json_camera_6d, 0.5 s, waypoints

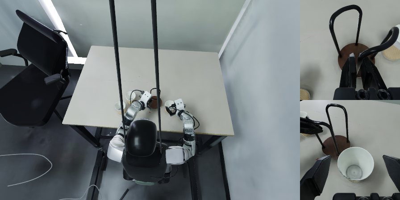R 144 31 1048, -42 -49 77, 89 -38 24, 82. L 12 -5 1083, 56 -30 77, 75 59 -31, 7. Camera 1029, 1 -51 -86
{"right": {"position": [0.144, 0.031, 1.048], "rotation": [-0.173, -0.786, -0.594, 0.893, -0.380, 0.243], "gripper": 0.082}, "left": {"position": [0.012, -0.005, 1.083], "rotation": [0.361, -0.749, -0.555, 0.745, 0.590, -0.311], "gripper": 0.007}}

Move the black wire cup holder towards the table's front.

{"right": {"position": [0.144, 0.031, 1.048], "rotation": [-0.173, -0.786, -0.593, 0.893, -0.379, 0.243], "gripper": 0.082}, "left": {"position": [-0.010, 0.020, 1.068], "rotation": [0.371, -0.729, -0.575, 0.698, 0.628, -0.345], "gripper": 0.000}}
